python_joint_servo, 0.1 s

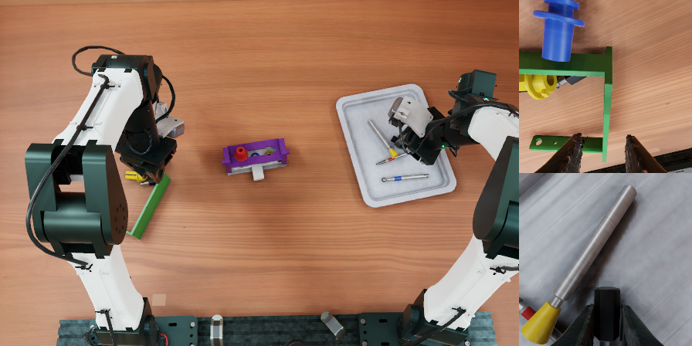R joints -15 116 69 -35 -27 -71, 385 -277 17, 26 40 -88, 85 -53 0, 14. L joints -3 118 89 -82 -1 23, 299 240 78, -36 4 -93, -41 -91 11, 25. Camera 17 19 892, 33 1 -95, -2 -100 -2
right.servo_j([-0.260, 2.020, 1.199, -0.604, -0.469, -1.245])
right.gripper.move(0.014)
left.servo_j([-0.055, 2.060, 1.554, -1.437, -0.024, 0.394])
left.gripper.move(0.025)

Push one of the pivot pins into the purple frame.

right.gripper.move(0.028)
